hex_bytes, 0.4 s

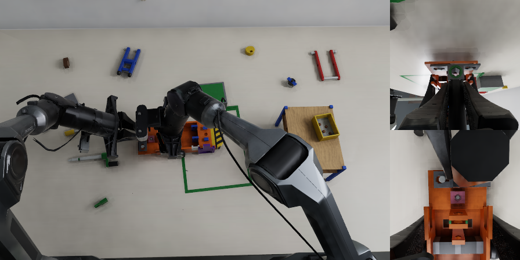R -83 820 341, -29 96 -2, -10 -1 100, 80. L -154 786 341, 71 70 7, -10 0 100, 22. Camera 850, 0 91 41, 100 0 0

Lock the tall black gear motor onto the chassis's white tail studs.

8007FF8008008008009D18028047FE800800800FFF
